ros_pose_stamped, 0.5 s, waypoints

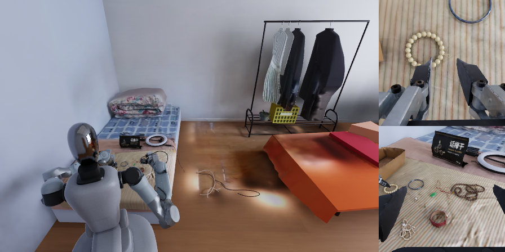R 418 -326 252, 93 26 -26, 27 -96 0, 92. L 600 -40 55, 49 -15 -86, -29 -96 0, 27. Camera -924 -256 1275, 82 -29 -49, -33 -94 0
right_pose: {position: {x: 0.4184, y: -0.3264, z: 0.2518}, orientation: {x: -0.787, y: -0.106, z: -0.603, w: 0.081}}
right_gripper: {position: 0.0922}
left_pose: {position: {x: 0.6005, y: -0.0400, z: 0.0549}, orientation: {x: 0.954, y: -0.139, z: 0.261, w: 0.039}}
left_gripper: {position: 0.0274}

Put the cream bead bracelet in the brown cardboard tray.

left_pose: {position: {x: 0.6036, y: -0.0432, z: 0.0529}, orientation: {x: 0.954, y: -0.139, z: 0.261, w: 0.037}}
left_gripper: {position: 0.0262}
